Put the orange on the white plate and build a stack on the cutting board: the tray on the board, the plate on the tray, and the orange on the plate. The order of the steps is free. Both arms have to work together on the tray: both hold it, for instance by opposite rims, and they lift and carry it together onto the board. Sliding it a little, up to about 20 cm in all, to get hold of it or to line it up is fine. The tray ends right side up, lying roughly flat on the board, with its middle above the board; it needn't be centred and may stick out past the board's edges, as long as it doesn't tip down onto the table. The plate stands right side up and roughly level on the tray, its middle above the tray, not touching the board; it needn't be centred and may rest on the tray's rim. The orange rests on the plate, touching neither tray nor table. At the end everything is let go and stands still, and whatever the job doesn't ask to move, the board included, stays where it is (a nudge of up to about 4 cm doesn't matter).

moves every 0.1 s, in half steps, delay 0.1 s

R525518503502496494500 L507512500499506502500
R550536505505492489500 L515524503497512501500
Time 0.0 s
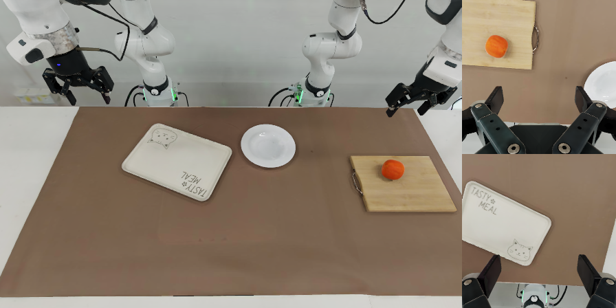C555 R408629378501600499400501493087e408584495 L621633376499600505400499491087e613586489

R554540506505492486500 L516526501496512502500
R567548505507488483492 L521534505493516503500
R573554504506486480492 L525538510493520503500
R580558507506486477492 L527542514492522504500
R563546504504488483500 L519530518492518504500
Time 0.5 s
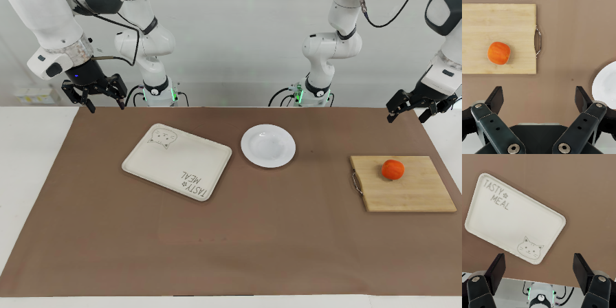C555 R418636379509600504401510489079e408584495 L625639374499600504400499500087e614586489

R564546505505488482495 L520530521492518504500
R571548506505486479495 L517532521489520505500
R580554507506486477500 L520538521489522505500
R563544504504488483500 L514530522491518506500
R565546504505488482495 L514530522491518506500
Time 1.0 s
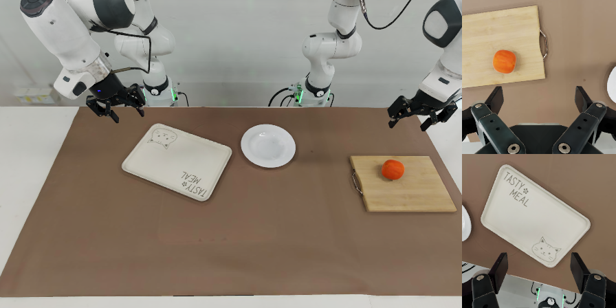C555 R430645381519598509404520483074e409584493 L630646375499600502401499512087e614585492

R570548504505488479495 L515532520490520508500
R579554506506486477500 L519536518490522508500
R563544504504488481500 L514528519491516506500
R565546504505488482500 L514530519491518506500
R571548506505488479500 L515532517489520505500
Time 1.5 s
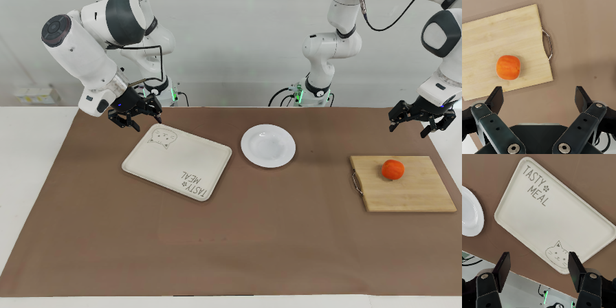C555 R441654382527595515407530478069e410585490 L634653376497600500403497523087e615585495

R581554505506486477500 L517536517488522506500
R565544504504490481500 L512526518490518508500
R565546504505490482491 L514528519490518508500
R570546504505488479491 L515528517489520505500
R579552506506486477491 L517534517488522506500
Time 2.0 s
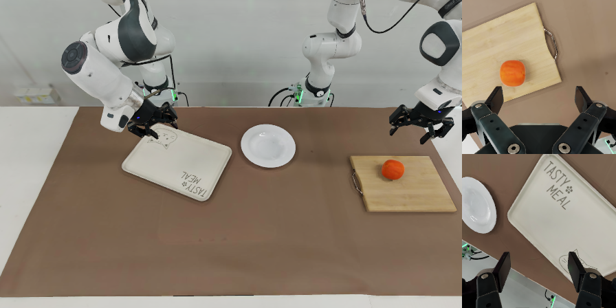C555 R452662383535591521412539474069e412586487 L638660377495600497406496534087e616585496

R564542503504490481500 L510526517491516506500
R567546502504490481495 L513528516491518506500
R573548504505488479495 L514528515489520505500
R580552507506486477495 L517534514488522506500
R565542504505490482500 L513526514489516505500
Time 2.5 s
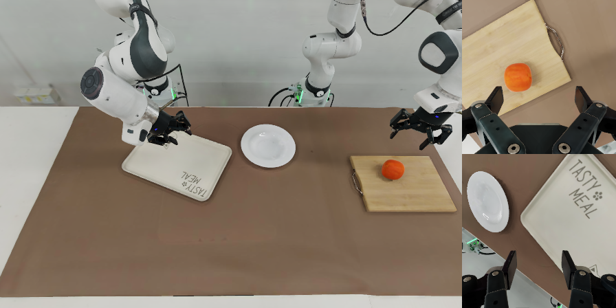C555 R465671385543586528419551469055e414589481 L643668378493600495411496546087e616584496

R567544502504490481495 L514528515489518505500
R572546501505490479495 L515530513489520505500
R581550502506488477500 L518534512488522506500
R565540501504490481500 L514526512491516506500
R569544499505490479500 L516530509491516506500
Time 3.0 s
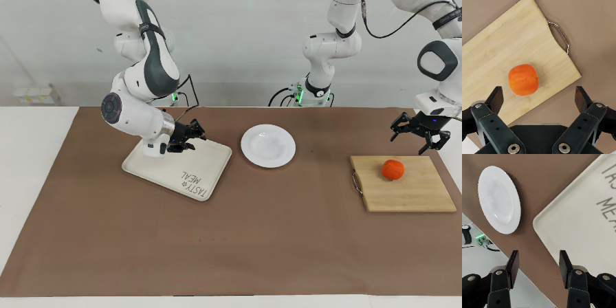C555 R477681387549580535427560467050e416592475 L647675379490599493418496557087e617584497

R573542497506490477500 L517532507489518505500
R583546496507488476500 L521540505489522505500
R568538493504490481500 L518534502491518503500
R572542491504490481491 L519536501492518504500
R576542492505490479491 L520538499491518506500
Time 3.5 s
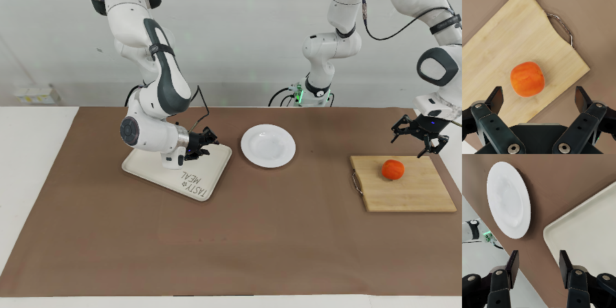C555 R488690389554573542436568465050e419596467 L651681381487599491425496566087e618585496

R584546495507488476491 L523544499489522505500
R569536492505490479500 L521536498491516503500
R572540491505490479495 L520538499491516503500
R573540492506490477500 L520536499492518504500
R575538493506490477500 L520536499492518504500
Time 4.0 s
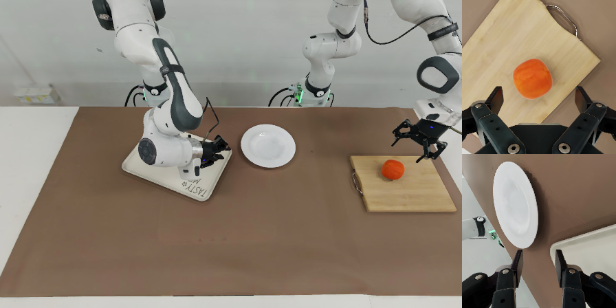C555 R499698390558566549445575464038e422603459 L654688382484598489433497575087e619585493

R571536496506492480500 L520534499492516504500
R562530494505492482500 L517528497492512502500
R553522493505494482500 L512522496492510502500
R545514492504494483500 L509516497493508503500
R539510493503496485500 L507512497493506503500
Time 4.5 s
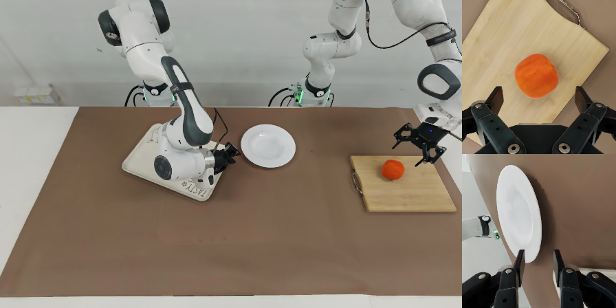C555 R509706391560559554453580464036e425610452 L658694383482598489441498580087e620586491

R533504494503496485500 L508510496493506503500
R531502497504496488500 L508508496494506501500
R530502499504496488500 L507508497494504501500
R530502499504496488500 L506508495494504501500
R528502498504496488500 L506508495494504501500
